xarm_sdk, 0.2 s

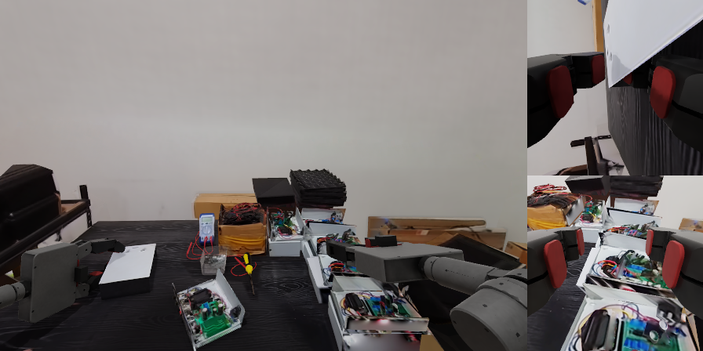R 776 -258 203, 90 16 -41, 18 -98 0, 106. L 893 517 66, 93 -25 -28, -27 7 -96, 24. Base. Camera 116 1 607, 96 1 -28, 2 -100 3
right.set_servo_cartesian([776.1, -258.0, 202.8, 179.5, -65.7, 10.8])
right.set_gripper_position(850)
left.set_servo_cartesian([892.8, 517.5, 65.7, -106.4, 0.1, -105.2])
left.set_gripper_position(192)
base.move(0.0, 0.0, 0.0)

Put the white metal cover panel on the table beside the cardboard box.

right.set_servo_cartesian([776.2, -257.9, 202.8, 179.4, -65.7, 10.8])
left.set_servo_cartesian([892.6, 517.4, 62.5, -106.4, 0.2, -105.3])
left.set_gripper_position(249)
